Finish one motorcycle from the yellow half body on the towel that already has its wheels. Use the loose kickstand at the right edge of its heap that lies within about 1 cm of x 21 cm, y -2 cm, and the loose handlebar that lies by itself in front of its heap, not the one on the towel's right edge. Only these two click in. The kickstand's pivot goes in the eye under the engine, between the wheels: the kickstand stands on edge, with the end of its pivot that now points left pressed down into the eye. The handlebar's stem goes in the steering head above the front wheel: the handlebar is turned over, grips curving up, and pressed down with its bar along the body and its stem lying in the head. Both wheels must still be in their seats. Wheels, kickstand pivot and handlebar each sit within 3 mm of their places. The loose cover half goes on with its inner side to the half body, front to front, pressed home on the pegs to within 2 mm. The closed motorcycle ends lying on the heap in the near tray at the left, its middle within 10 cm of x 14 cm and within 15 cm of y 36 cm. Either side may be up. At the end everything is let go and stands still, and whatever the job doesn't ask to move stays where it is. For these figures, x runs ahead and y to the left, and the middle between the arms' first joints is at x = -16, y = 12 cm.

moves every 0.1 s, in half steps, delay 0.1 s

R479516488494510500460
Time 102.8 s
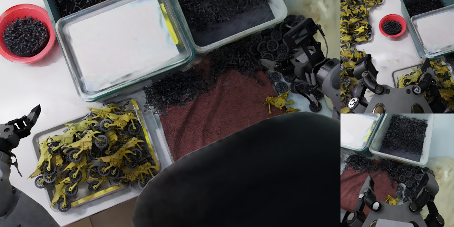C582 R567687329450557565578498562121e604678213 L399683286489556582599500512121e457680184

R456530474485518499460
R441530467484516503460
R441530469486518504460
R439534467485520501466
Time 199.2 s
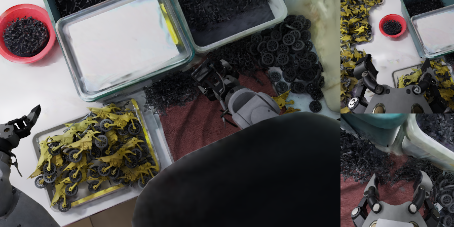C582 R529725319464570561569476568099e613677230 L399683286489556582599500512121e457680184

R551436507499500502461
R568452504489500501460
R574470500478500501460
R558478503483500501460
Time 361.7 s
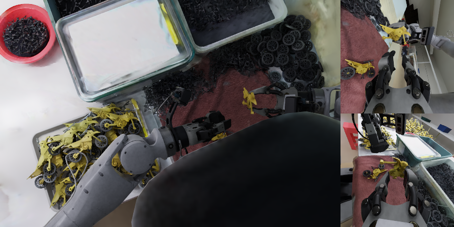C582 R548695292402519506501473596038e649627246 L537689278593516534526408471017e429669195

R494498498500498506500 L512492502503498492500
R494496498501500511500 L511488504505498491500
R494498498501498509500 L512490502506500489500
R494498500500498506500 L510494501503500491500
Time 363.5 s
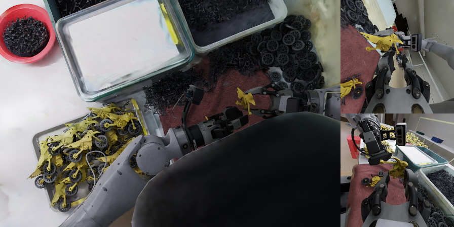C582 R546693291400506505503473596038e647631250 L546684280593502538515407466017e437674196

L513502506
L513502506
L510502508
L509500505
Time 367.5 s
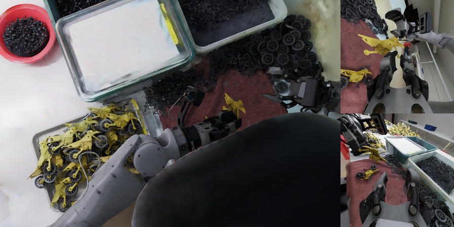C582 R560692306404514523520482596051e649626244 L543690277591522534534413465007e431671198

R530498555492520493500 L493512489503506522494
R516498527497510497500 L491514489502508524494
R506500508 L488522485502508532494
L488520485503510535494e493490521
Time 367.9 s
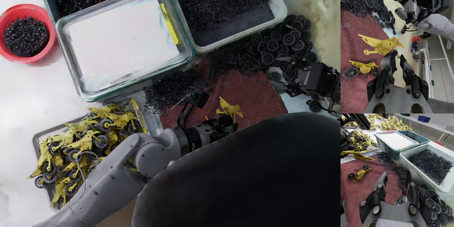C582 R564692312406518530528485595051e650627242 L541694275586540530550422463007e429669201

L491518484504510533494e496492524
L490516486502508532494
L489518483501510534494
L491518484503510535494
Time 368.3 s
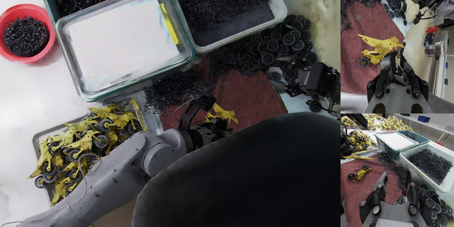C582 R564692312406518530528485595051e650627242 L538699272576560525565436459007e428666207

L490518486504510533494
L491520484504510533494
L488522485503510535494
L489524483503512535494
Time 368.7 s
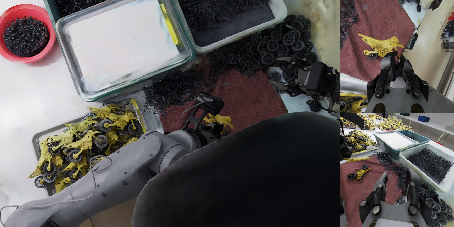C582 R564692312407518531528485595051e650627242 L535703269562575523575452454007e428663214

L486524485503510535494
L484528484501510534494e521486543
L484530484501510534494e526488543
L484532484502508532494
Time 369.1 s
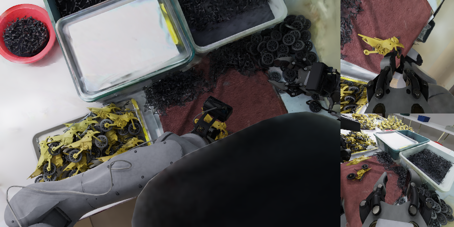C582 R564692312407518531528485595051e650627242 L532709266543588520581472449007e431660224

L487526487503508528494
L489522490501506522494
L493512496500504513494
L492512497501504511494
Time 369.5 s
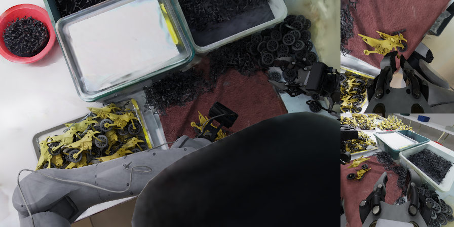C582 R564692312407518531528485595051e650627242 L530714263528594519582487445007e435657231

L492512497502502511494
L493512496501502511494
L494512494501504511494
L492512497501502511494
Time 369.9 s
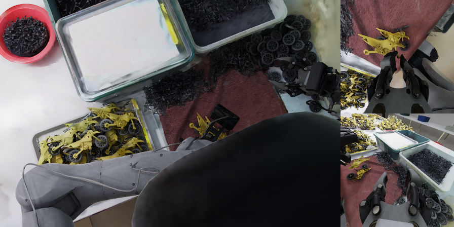C582 R564692312407518531528485595051e650627242 L528716262521596519582493443006e437655234

L493512496501502511494e512480527
L494508498501502509494e508478526
L496504501502502507494
hold
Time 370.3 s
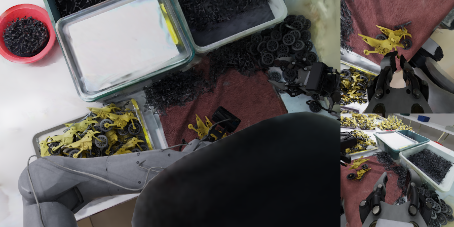C582 R564692312407518531528485595051e650627242 L528717262516597519582498442006e438653237

hold
hold
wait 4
L519510500
L534518501503500499494
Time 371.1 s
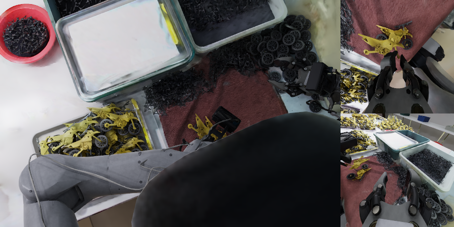C582 R564692312407518531528485595051e650627242 L528718262515597520582499442006e440653238

L534518499
L527516496503498499494
L524514498
L523514495
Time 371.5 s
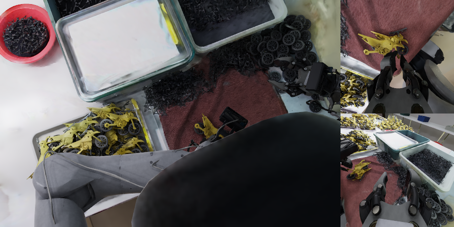C582 R564692312407518531528485595051e650627242 L533721262515596522582500443006e445655239

L517512499
L515510501503500499494
L509510499
L504512495
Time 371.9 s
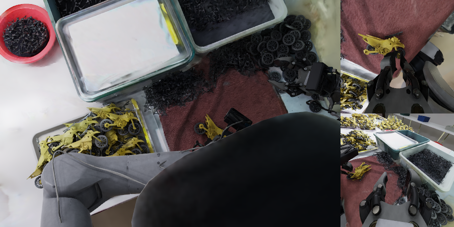C582 R564692312407518531528485595051e650627242 L537723262516596523582500443006e448656238

L501514496
L501514498
L501510498
L501504498
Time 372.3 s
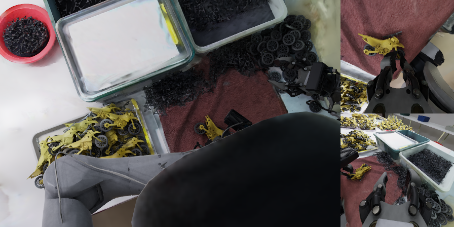C582 R564692312407518531528485595051e650627242 L537726262516596523582500443006e448657238

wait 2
L501504498
L499508497
L499510497
L498510499
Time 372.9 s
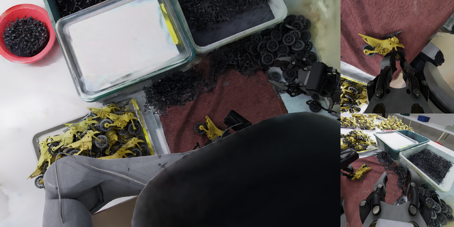C582 R564692312407518531528485595051e650627242 L537727262516596523582500443006e448658237

L498510499
L499510497e499514485
L497512497e499516483
L497512495
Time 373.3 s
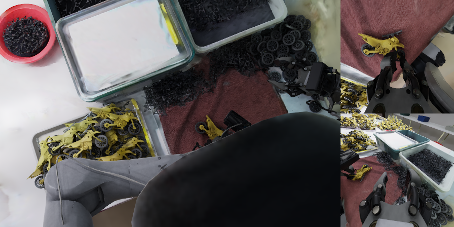C582 R564692312407518531528485595051e650627242 L537728262517596524582500443006e448659236

L495510496
L496504499
L496502499
L496502499
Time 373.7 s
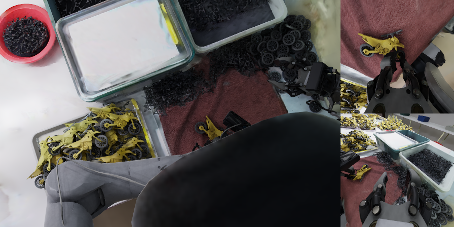C582 R564692312407518531528485595051e650627242 L537729262516596523582500443006e448660235

L498502499
L499502497
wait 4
L498498499
L500494500
L500490500
L504486501
L505484504
L508480507
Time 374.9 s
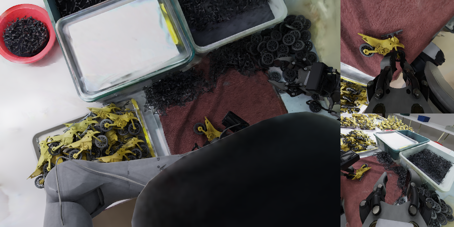C582 R564692312407518531528485595051e650627242 L536728261515596522582500443006e448660235

L506484506
L506488506e501504496
L507492504
L508494503
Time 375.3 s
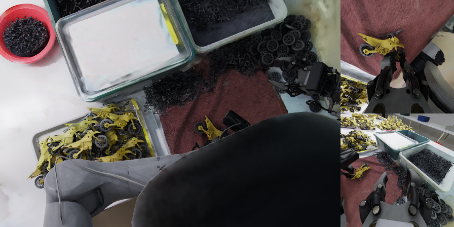C582 R564692312407518531528485595051e650627242 L536727261515596522582500443006e448660235

L505494504
L505494504
L505494504
L503496503
L503496503
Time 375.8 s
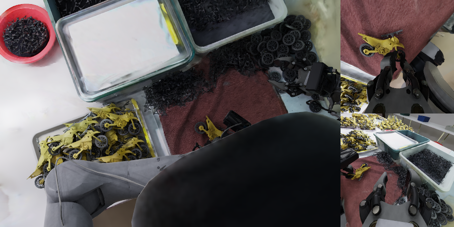C582 R564692312407518531528485595051e650627242 L536726261516596523582500443006e448660235

hold
hold
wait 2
L489474502
L478448507
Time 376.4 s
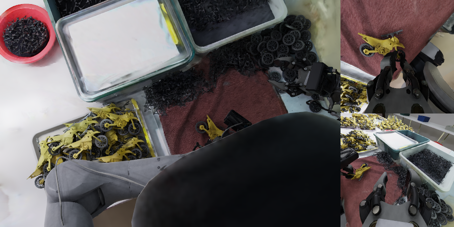C582 R564692312407518531528485595051e650627242 L536724261516596523582500443006e447659236

L474432514
L472432514
L456438504499504496494
L442444495499508496494
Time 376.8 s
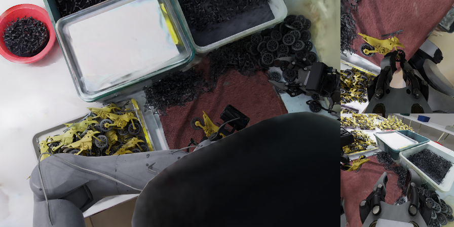C582 R564692312407518531528485595051e650627242 L530711263518596522581499441006e439653237

L430462489501510496494e417462478
L430474483503512492494e414462467
L438486483502510494494
L439488481501510496494
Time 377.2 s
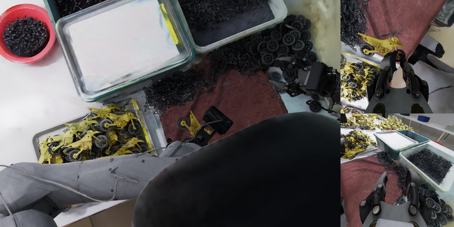C582 R564692312407518531528485595051e650627242 L517705260523595521576496435006e424646231

L435484480502512494494
L439486481502508494494
L441486482502508494494
L438484479502512494494e439456431
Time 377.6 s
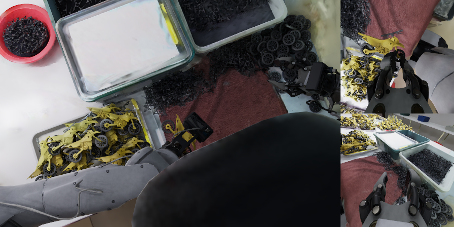C582 R564692312407518531528485595051e650627242 L507702257528594521570494429006e413642221

L439488481501508496494e448458436
L436490483501508498494
L433492479499510496494
L437494485501506496494
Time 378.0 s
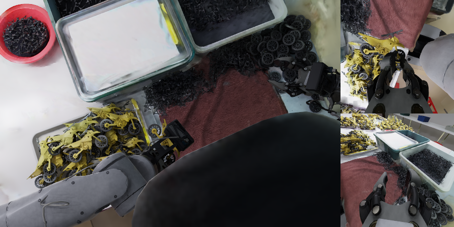C582 R564692312407518531528485595051e650627242 L494700252534592519562492422006e402633205

L436498484501504498494
L432500481501506498494
L436502484500504500494
L436506484500502500494
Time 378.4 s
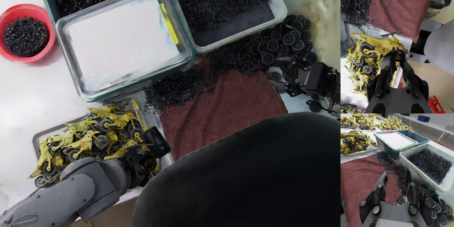C582 R564692312407518531528485595051e650627242 L481699249537591517559492419006e397625190

L434508484500504500494
L435512486
L436512484499502502494
L434510482499504502494
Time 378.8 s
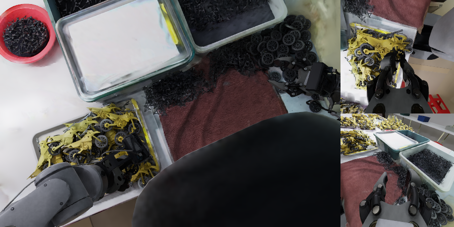C582 R564692312407518531528485595051e650627242 L470701246538591516555492417006e397619179

L434510484
L449516489498500499494
L461520491
L470522490497500501494
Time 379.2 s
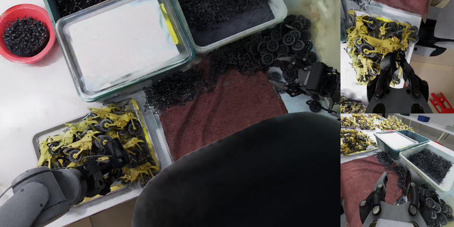C582 R564692312407518531528485595051e650627242 L459703243538591516553492416006e397615172

L476518490
L487518494
L495518496
L499518496
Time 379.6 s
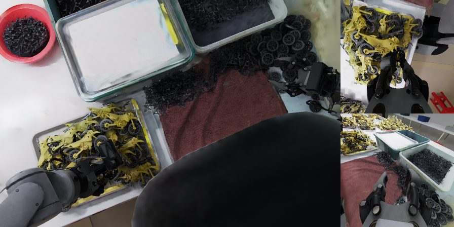C582 R564692312407518531528485595051e650627242 L456706243537592515553492416006e397614171

L501516496
L499516496
L501516498
L499514497
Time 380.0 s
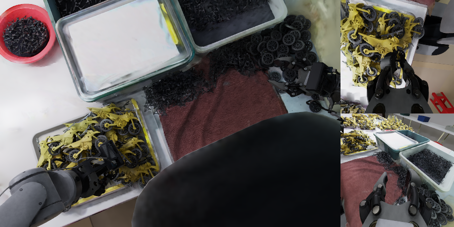C582 R564692312407518531528485595051e650627242 L456709243537592515553492416006e397615172

L501508496
L499504496
hold
hold
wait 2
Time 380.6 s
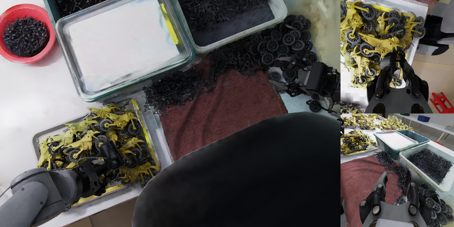C582 R564692312407518531528485595051e650627242 L456710242537592515553492416006e397616172

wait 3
L500502500
L500504500
L500506500500502500494
L502506501
L502506501
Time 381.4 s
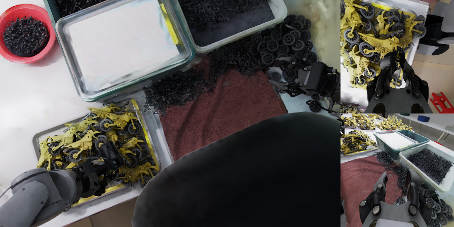C582 R564692312407518531528485595051e650627242 L456711242537592515553492416006e397616173

L502504501
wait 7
L500502500
hold
L500502500500500500514
L500502500501500498514
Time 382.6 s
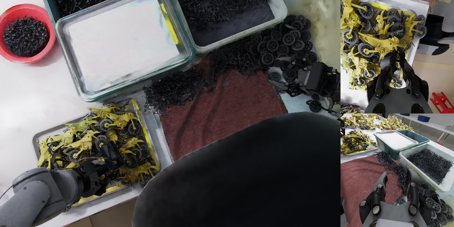C582 R564692312407518531528485595051e650627242 L456711242537592514553492415008e397616173

L500502500500500500512
hold
hold
hold
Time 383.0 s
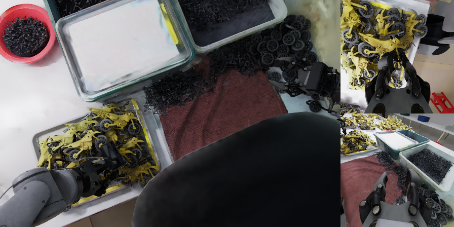C582 R564692312407518531528485595051e650627242 L456712242537592514553492416019e397616173

hold
L497488497
L493476496
L485464499
L485458501
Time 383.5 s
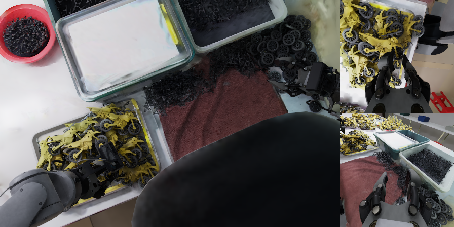C582 R564692312407518531528485595051e650627242 L456708241538591514553491415019e398614170

L485438501
L489422501
L492448506
L494480506
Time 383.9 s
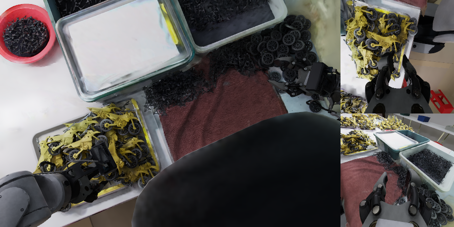C582 R564692312407518531528485595051e650627242 L454696241538591514553491416019e399610166

L495498503
hold
hold
hold
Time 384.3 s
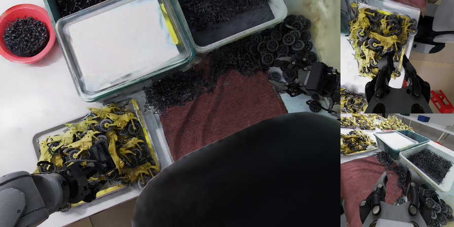C582 R564692312407518531528485595051e650627242 L454696241538591514553491415019e399610165

hold
hold
hold
hold
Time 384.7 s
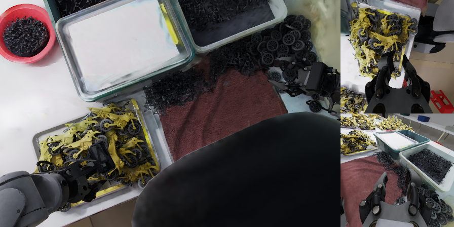C582 R564692312407518531528485595051e650627242 L454696241538592514553492415019e399610165

hold
hold
hold
hold
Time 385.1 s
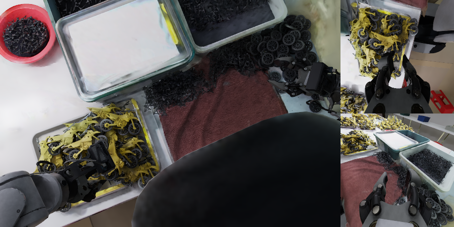C582 R564692312407518531528485595051e650627242 L454696241538592514553492415019e399610165

done
